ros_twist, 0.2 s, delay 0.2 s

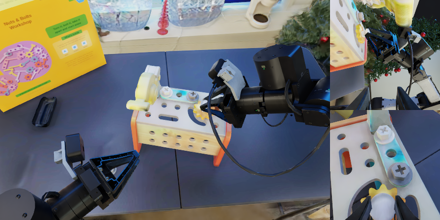R 315 -75 188, 44 67 -60, 83 -56 -2, 25. L 176 110 233, 56 -83 -4, -7 -10 99, 28. Camera 15 71 631, 55 -8 -83, -12 -99 1

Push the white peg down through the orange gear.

right_twist: {linear: {x: -0.002, y: -0.001, z: 0.005}, angular: {x: -0.01, y: 0.01, z: 0.04}}
right_gripper: {position: 0.013}
left_twist: {linear: {x: 0.000, y: 0.000, z: 0.000}, angular: {x: 0.00, y: 0.00, z: 0.00}}
left_gripper: {position: 0.029}
